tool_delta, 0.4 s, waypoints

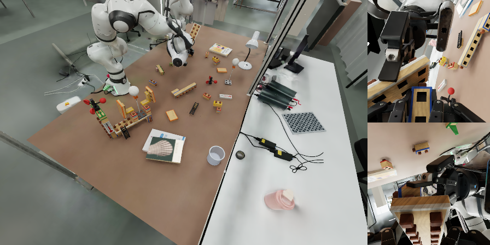R 72 616 1280, 22 14 96, -93 -28 26, 64. L 70 659 1283, 46 9 -88, -35 93 -9, 32. Camera 860, 5 80 60, 100 -6 0

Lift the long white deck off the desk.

R501500496500500500459 L497501497500500500468
